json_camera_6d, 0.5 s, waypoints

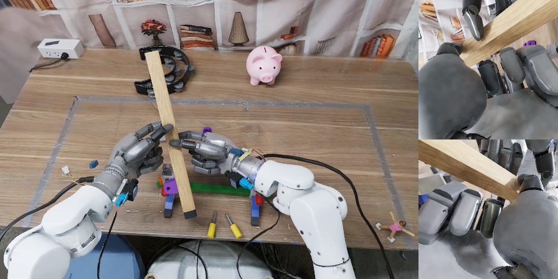R -84 7 659, -98 -2 -20, 19 13 -97, 27, tips -37 -147 233, -36 -183 234, -9 -140 134, 11 -142 126, 27 -153 114. L -92 -29 652, 89 -45 12, -19 -11 98, 26, tips -39 151 227, -39 186 228, -13 148 138, 9 151 137, 24 157 119. Camera 786, 0 -53 -85
{"right": {"position": [-0.084, 0.007, 0.659], "rotation": [-0.049, 0.991, 0.121, 0.194, 0.128, -0.973], "gripper": 0.027, "thumb": [-0.037, -0.147, 0.233], "index": [-0.036, -0.183, 0.234], "middle": [-0.009, -0.140, 0.134], "ring": [0.011, -0.142, 0.126], "little": [0.027, -0.153, 0.114]}, "left": {"position": [-0.092, -0.029, 0.652], "rotation": [0.423, 0.887, 0.186, -0.189, -0.114, 0.975], "gripper": 0.026, "thumb": [-0.039, 0.151, 0.227], "index": [-0.039, 0.186, 0.228], "middle": [-0.013, 0.148, 0.138], "ring": [0.009, 0.151, 0.137], "little": [0.024, 0.157, 0.119]}}

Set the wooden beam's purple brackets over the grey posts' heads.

{"right": {"position": [-0.084, 0.007, 0.659], "rotation": [-0.049, 0.991, 0.121, 0.194, 0.128, -0.973], "gripper": 0.000, "thumb": [-0.037, -0.147, 0.233], "index": [-0.036, -0.183, 0.234], "middle": [-0.009, -0.140, 0.134], "ring": [0.011, -0.142, 0.126], "little": [0.027, -0.153, 0.114]}, "left": {"position": [-0.092, -0.029, 0.652], "rotation": [0.423, 0.887, 0.186, -0.190, -0.114, 0.975], "gripper": 0.041, "thumb": [-0.042, 0.145, 0.229], "index": [-0.041, 0.192, 0.229], "middle": [-0.013, 0.148, 0.138], "ring": [0.009, 0.151, 0.137], "little": [0.024, 0.157, 0.119]}}
